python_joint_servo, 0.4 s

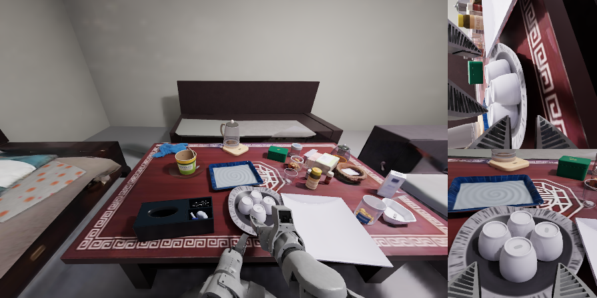R joints -91 1 -25 -161 -10 -64 -15, 409 -132 109, 83 0 -56, 1 -100 0, 86. L joints 60 42 78 -138 99 56 -34, 343 -51 70, 82 -38 -42, -38 18 -91, 28. Base. Camera 36 24 624, 87 0 -50, 1 -100 1
right.servo_j([-1.594, 0.023, -0.432, -2.805, -0.183, -1.124, -0.259])
right.gripper.move(0.086)
left.servo_j([1.039, 0.740, 1.355, -2.412, 1.723, 0.972, -0.591])
left.gripper.move(0.028)
base.move(0.000, 0.000, 0.000)

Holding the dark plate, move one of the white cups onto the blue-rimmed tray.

right.servo_j([-1.505, 0.065, -0.394, -2.736, -0.173, -1.187, -0.236])
left.servo_j([1.003, 0.702, 1.338, -2.352, 1.653, 0.959, -0.562])
